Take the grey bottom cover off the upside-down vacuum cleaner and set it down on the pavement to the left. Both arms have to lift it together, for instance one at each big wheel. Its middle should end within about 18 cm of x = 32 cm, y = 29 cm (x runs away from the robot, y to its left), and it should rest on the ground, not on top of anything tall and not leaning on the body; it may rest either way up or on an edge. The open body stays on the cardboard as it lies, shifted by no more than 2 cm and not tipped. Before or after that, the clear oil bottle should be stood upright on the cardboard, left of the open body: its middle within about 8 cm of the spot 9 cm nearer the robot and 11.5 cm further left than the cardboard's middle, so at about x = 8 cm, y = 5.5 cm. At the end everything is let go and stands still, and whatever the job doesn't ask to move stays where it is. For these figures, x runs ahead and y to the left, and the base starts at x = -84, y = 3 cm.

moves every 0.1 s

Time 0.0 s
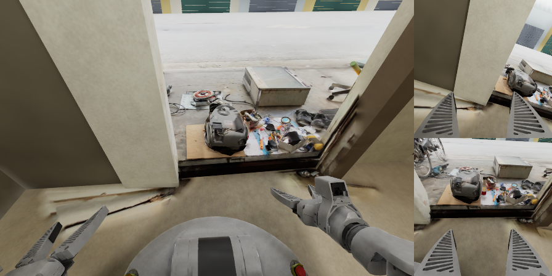C542 R573627326498560580600497505119e561583179 L424603294496537593594470516119e460527149 E500542

R504504497499500498500e501499499 B500500497 E498504
R516515489496501494500e505496495
R530530478492501488500e509491490
R543540467489500482500e514486485
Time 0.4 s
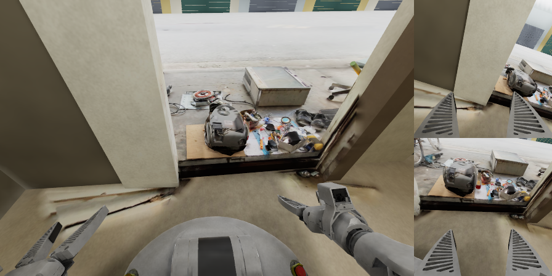C542 R583634321507565576599485504119e563581177 L424603294496537593594470516119e460527149 E500542

R552542458486499478500e517482482
R557539453485498475500e519480481
R557533451485496474500e520478481
R554525453486494474500e520476482
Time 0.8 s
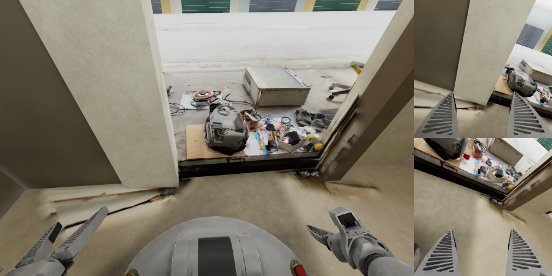C542 R607647305530571564587452513119e570573170 L424603294496537593594470516119e460527149 E500542

R547516459487493476500e518477485
R537509467489493479500e516481488
R526504476492494484500e513485491
R515502485495496490500e508490495
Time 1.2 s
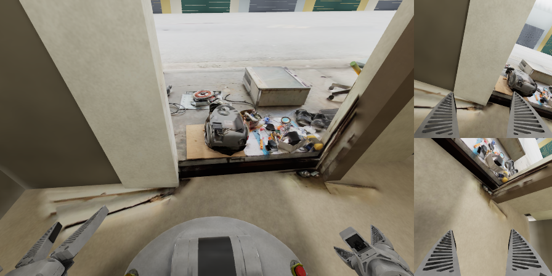C542 R622650294544568558570433526119e576567166 L424603294496537593594470516119e460527149 E500542

R505502493497498496500e503496498
R500501498
hold
hold
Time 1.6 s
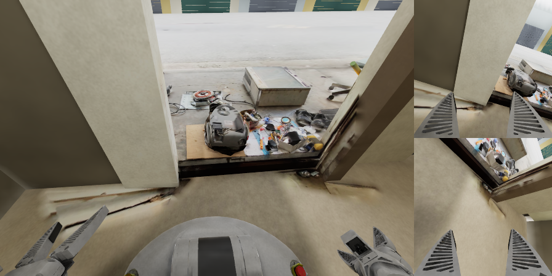C542 R623650293545568558568432528119e577566166 L424603294496537593594470516119e460527149 E500542

hold
L502501501e500502500
L509503506501501498500e498509500
L518506513503503497500e496520501
L529509520504506496500e494532503
